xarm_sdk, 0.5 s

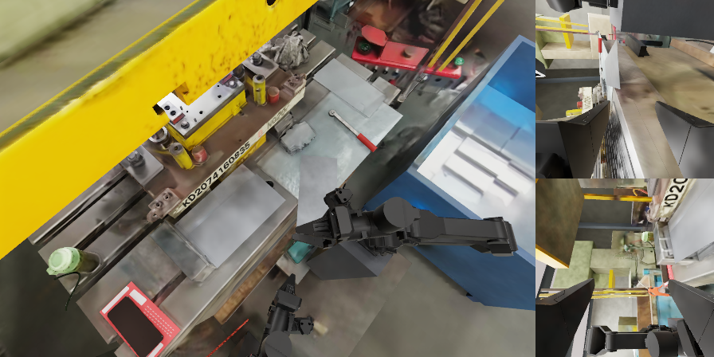R 169 -131 245, 65 76 0, 0 0 -100, 84. L 110 -58 28, 36 -88 -32, -12 29 -95, 51. Camera 150 -13 821, 25 -27 -93, -74 -67 0
right.set_servo_cartesian([169.1, -131.4, 245.3, -90.0, -0.3, -40.7])
right.set_gripper_position(830)
left.set_servo_cartesian([109.6, -58.4, 28.1, -108.6, -0.1, -157.9])
left.set_gripper_position(507)

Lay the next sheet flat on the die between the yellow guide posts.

right.set_servo_cartesian([169.8, -130.1, 242.1, -91.1, -0.2, -40.8])
right.set_gripper_position(850)
left.set_servo_cartesian([239.0, -62.2, 63.5, -108.1, 2.0, -137.1])
left.set_gripper_position(518)
